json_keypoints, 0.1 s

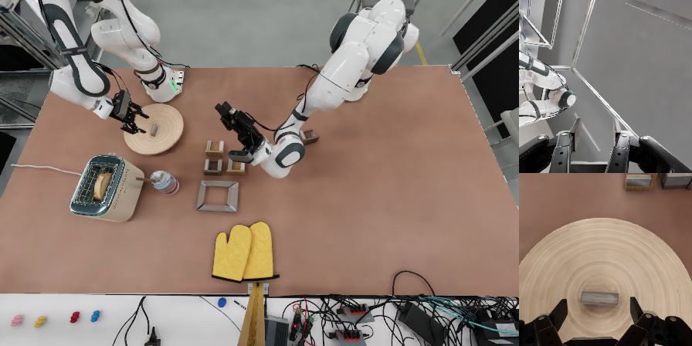R 253 -541 75, -3 50 -87, 100 1 -3, 82. L 410 -95 406, -34 -58 74, 38 63 67, 44. Camera 828 28 931, -35 -1 -94, 0 100 -1
{"right": {"points": [256.3, -600.6, 179.4, 201.8, -541.2, 76.8, 304.0, -540.2, 74.1]}, "left": {"points": [450.7, -25.1, 317.8, 421.6, -74.6, 427.8, 397.5, -115.0, 384.9]}}

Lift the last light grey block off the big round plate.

{"right": {"points": [253.0, -599.1, 155.6, 199.2, -539.1, 53.0, 301.2, -542.6, 48.5]}, "left": {"points": [450.7, -25.1, 317.7, 421.7, -74.5, 428.0, 397.4, -115.3, 384.6]}}
